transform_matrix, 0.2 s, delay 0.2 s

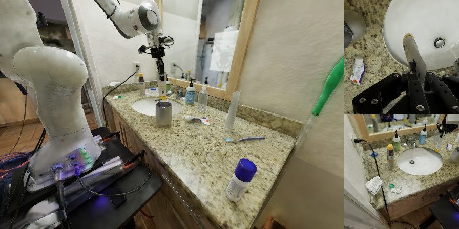R 480 31 205, 11 -11 -99, 56 83 -3, 11. Camera -17 -508 327, 66 61 -44, 68 -73 2
matrix: -0.822 0.557 0.114 0.480 0.547 0.830 -0.115 0.031 -0.159 -0.032 -0.987 0.205; gripper: 0.011

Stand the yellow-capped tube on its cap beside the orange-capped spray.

matrix: -0.968 0.209 0.140 0.469 0.207 0.978 -0.032 0.185 -0.143 -0.002 -0.990 0.212; gripper: 0.000
